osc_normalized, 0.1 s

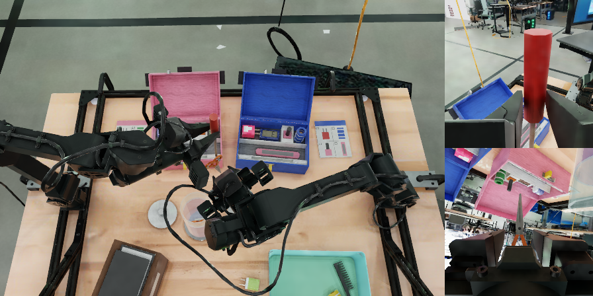R -4 20 227, 77 40 -50, -55 81 -20, 36. L 27 42 393, 52 -82 -21, -84 -54 1, 16. Camera -304 13 1033, 42 1 -91, 0 -100 -1

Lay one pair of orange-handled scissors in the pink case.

[0.031, 0.023, -0.015, 0.024, -0.010, 0.020, 0.08, 0.000, 0.000, 0.000, 0.000, 0.000, 0.000, 1.00]
